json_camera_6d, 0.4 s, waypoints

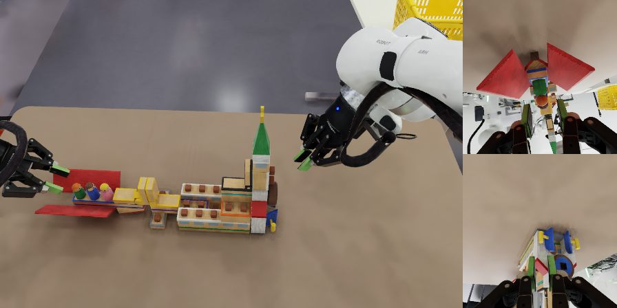R 156 16 824, -51 65 56, 32 75 -58, 20. L -371 59 820, 81 40 43, 6 -78 62, 37. Camera 778, 0 -62 -78
{"right": {"position": [0.156, 0.016, 0.824], "rotation": [0.800, 0.119, 0.587, 0.318, 0.747, -0.584], "gripper": 0.020}, "left": {"position": [-0.371, 0.059, 0.820], "rotation": [-0.585, 0.476, 0.657, 0.063, -0.781, 0.621], "gripper": 0.037}}

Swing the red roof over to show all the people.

{"right": {"position": [0.158, 0.014, 0.822], "rotation": [0.804, 0.116, 0.583, 0.319, 0.744, -0.588], "gripper": 0.021}, "left": {"position": [-0.375, 0.044, 0.799], "rotation": [-0.583, 0.479, 0.656, 0.066, -0.777, 0.626], "gripper": 0.037}}
